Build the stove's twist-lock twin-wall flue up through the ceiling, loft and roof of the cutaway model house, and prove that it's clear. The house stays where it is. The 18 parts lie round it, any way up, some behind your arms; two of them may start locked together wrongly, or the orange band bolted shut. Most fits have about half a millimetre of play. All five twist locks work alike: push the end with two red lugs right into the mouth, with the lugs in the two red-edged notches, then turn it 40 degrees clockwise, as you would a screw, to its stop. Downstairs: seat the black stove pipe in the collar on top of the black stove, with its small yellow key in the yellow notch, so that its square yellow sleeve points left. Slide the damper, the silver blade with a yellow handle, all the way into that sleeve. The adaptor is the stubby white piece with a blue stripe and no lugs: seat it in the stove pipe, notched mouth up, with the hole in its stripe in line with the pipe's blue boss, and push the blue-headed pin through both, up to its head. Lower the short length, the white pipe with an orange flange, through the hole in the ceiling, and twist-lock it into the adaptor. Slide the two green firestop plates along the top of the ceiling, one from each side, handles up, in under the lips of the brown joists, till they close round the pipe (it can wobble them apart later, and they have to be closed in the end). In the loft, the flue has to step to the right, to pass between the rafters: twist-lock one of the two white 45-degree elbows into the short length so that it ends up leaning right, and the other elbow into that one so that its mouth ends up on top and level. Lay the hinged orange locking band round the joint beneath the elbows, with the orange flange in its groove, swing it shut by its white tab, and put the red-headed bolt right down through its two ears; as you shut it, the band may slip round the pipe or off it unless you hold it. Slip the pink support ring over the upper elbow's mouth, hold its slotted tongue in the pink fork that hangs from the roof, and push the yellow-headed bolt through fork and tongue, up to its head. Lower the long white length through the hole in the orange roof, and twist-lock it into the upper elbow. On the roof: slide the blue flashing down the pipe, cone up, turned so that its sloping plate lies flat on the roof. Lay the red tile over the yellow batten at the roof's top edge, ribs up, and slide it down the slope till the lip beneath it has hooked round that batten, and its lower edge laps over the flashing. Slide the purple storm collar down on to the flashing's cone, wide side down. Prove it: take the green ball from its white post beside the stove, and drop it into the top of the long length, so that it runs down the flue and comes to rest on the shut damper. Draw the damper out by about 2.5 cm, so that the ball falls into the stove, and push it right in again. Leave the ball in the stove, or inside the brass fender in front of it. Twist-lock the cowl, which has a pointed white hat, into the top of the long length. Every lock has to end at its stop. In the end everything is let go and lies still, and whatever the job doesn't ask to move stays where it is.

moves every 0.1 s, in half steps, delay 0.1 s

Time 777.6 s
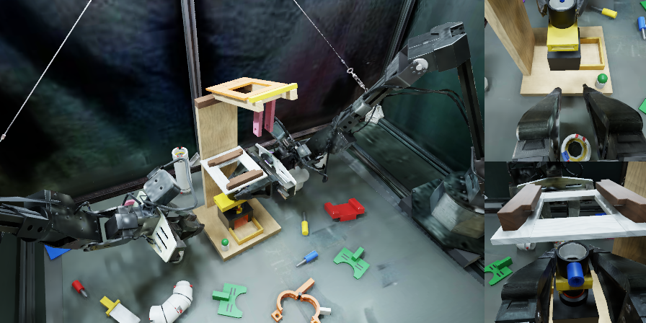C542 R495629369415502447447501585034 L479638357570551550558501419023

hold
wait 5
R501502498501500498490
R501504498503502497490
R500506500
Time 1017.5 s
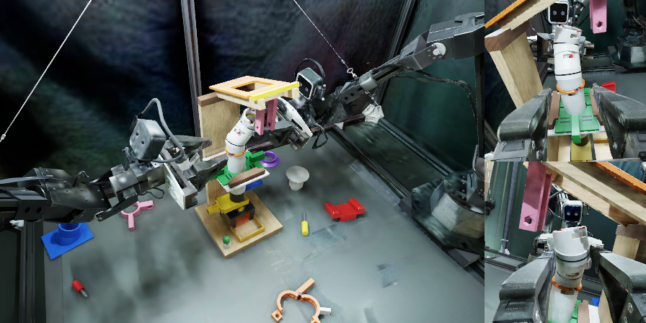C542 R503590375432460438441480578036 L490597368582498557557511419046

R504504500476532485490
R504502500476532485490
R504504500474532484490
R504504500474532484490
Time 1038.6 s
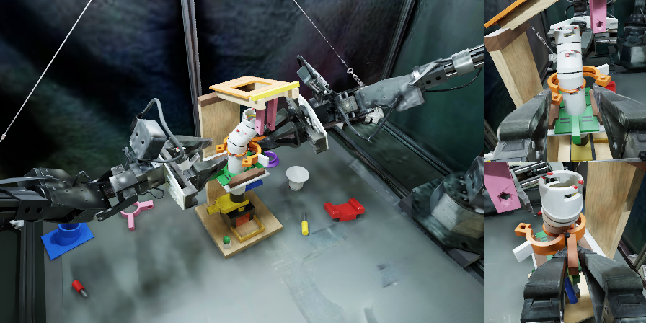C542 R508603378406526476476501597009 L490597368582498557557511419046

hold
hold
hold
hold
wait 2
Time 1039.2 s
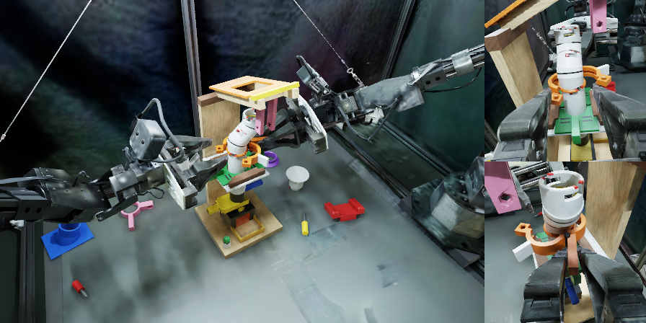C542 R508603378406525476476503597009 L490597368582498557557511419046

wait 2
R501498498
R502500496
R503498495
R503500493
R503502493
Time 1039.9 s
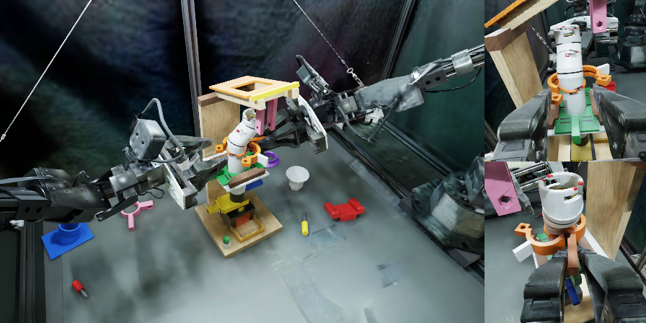C542 R508603377406525476476503597009 L490597368582498557557511419046

R504500495
R503500497
R503500497
R503500497
R503502497
R503502497
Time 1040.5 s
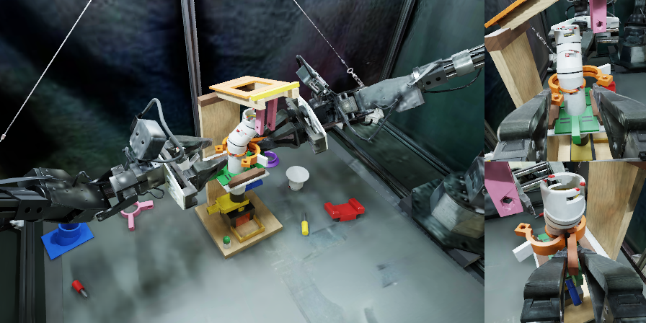C542 R508603377406525476476503597009 L490597368582498557557511419046

R503500497
hold
hold
hold
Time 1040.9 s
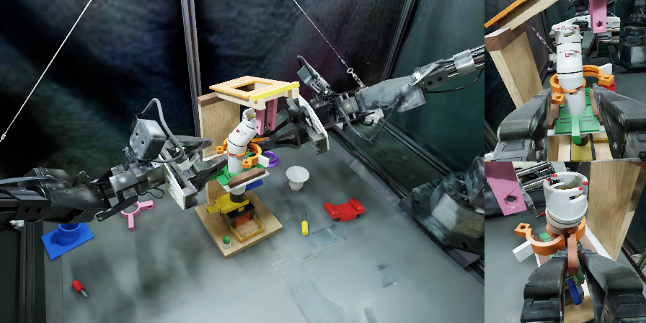C542 R508603377406525476476503597009 L490597368582498557557511419046

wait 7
R501500498503500499491
R500500496
R502500490
R502502486
R502500490
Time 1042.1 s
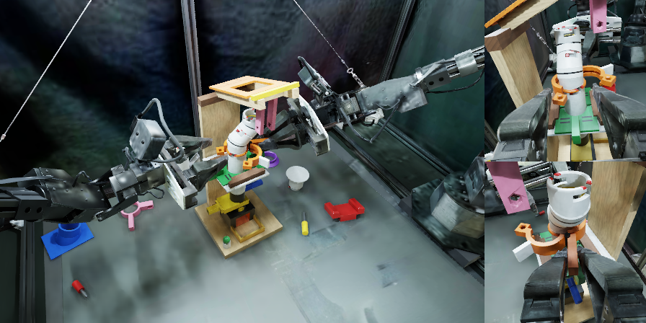C542 R508603376406526476476502597009 L490597368582498557557511419046

R500502496
hold
hold
L520484496504500491478
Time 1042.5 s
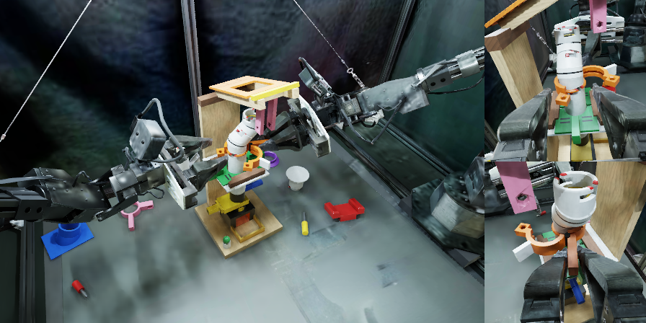C542 R508603375406526476476502597009 L490597368582498557557511419046

L538470489507498481478
L550462483509498476486
L550462483510496474500
L548454482512488468500
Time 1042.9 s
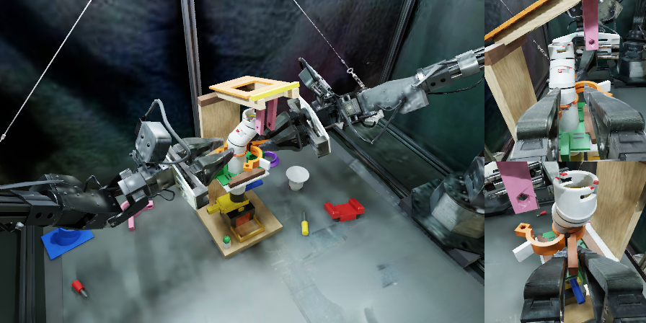C542 R508603375406526476476502597009 L496592366580486559560507420025

L549450481515482463500
L547458475514476465500
L536464475513470466500
L522478477508464473500
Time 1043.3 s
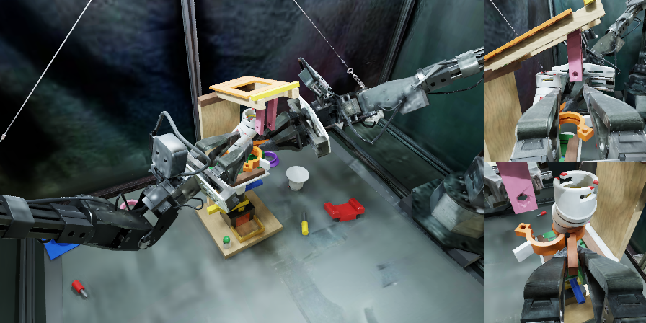C542 R508603375406526476476502597009 L503585362566466567572501430024

L513490477506462478500
L505500476504460486500
L502510472502460492500
L500516467500458496500
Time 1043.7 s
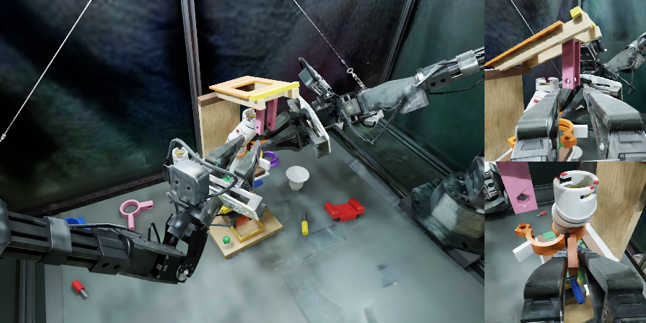C542 R508603375406526476476502597009 L504585358544459580586495450024

L500520462496456498500
L513520473493456501500
L527516484488456501500
L530520501481458502500
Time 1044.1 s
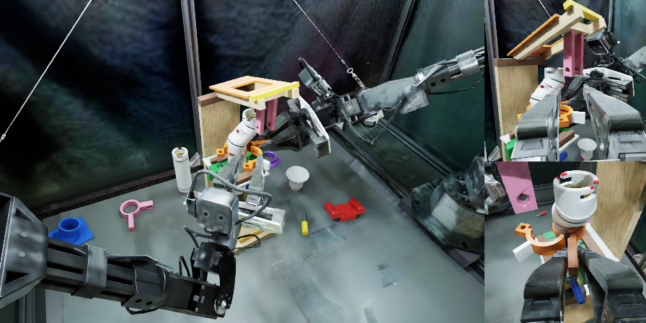C542 R508603375406526476476502597009 L506589353520462590597494476024

L527520513479460502500
L524524515475464502500
L522530514472464503500
L521532512471470502500
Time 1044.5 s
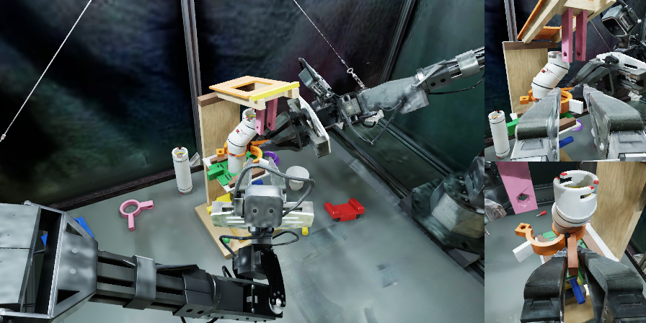C542 R508603375406526476476502597009 L509594357497477597600495502024

L522534506471476502500
L521532503471480500500
L522530499473484501500
L519514498482492501500
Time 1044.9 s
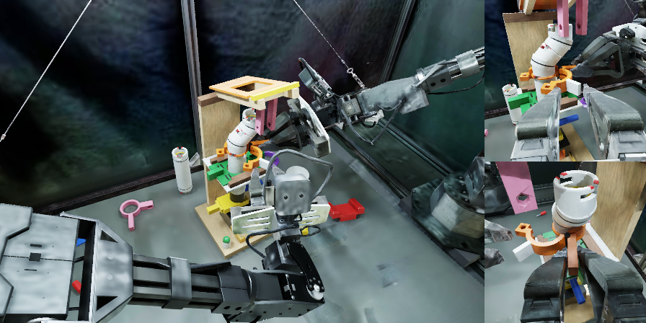C542 R508603375406526476476502597009 L511601358482495598598499518024

L515500496494500499500
L510494498
L510490498
L510490498
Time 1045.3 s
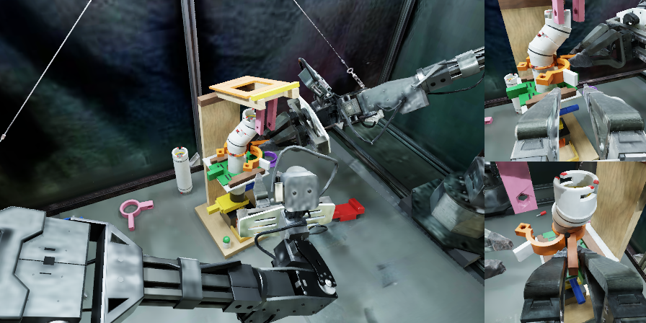C542 R508603375406526476476502597009 L512603358480498598598500520024

L510488498
L508490497
L505492498
L503492499
L500496500
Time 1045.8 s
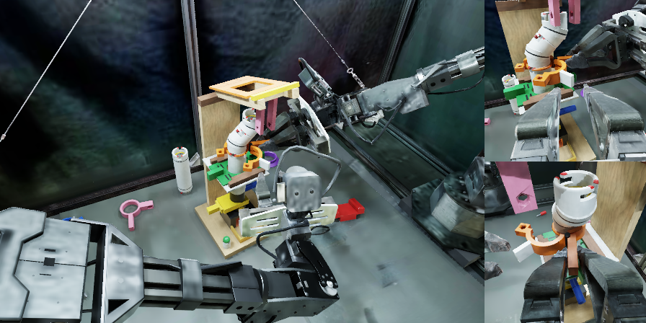C542 R508603375406526476476502597009 L513602357481498598598500519024

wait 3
L496498518
L491496540
L475496535500504500500
L460498521500506500500
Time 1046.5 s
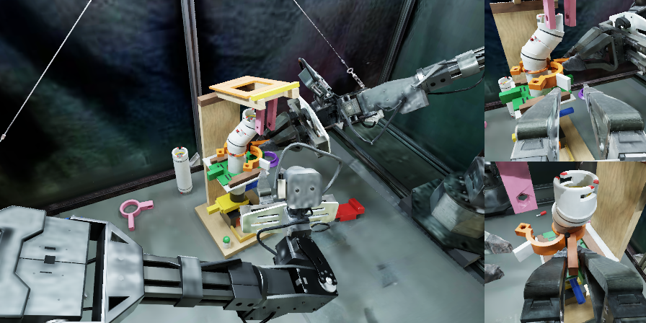C542 R508603375406526476476502597009 L513602361484498599599501516024

L446498502500512500500
L437496493501518498500
L436500501500520500500
L438502511498516499500
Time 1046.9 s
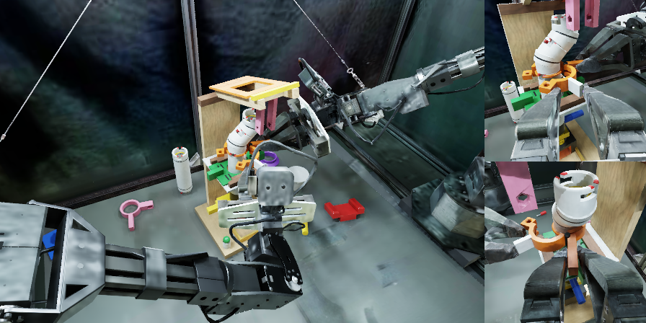C542 R508603375406526476476502597009 L505601360494497600600500506024

L447502515497512501500
L461502513499508502500
L470504513500506500500
L473506512500506500500
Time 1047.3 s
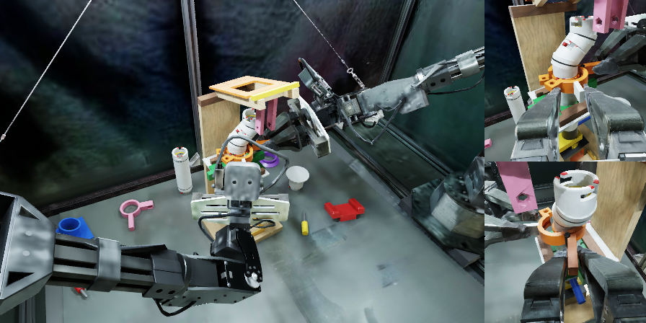C542 R508603375406526476476502597009 L499601362502497600600500498024

L472506513498504499500
L474506514498504499500
L474506514500504500500
L475506515500504500500
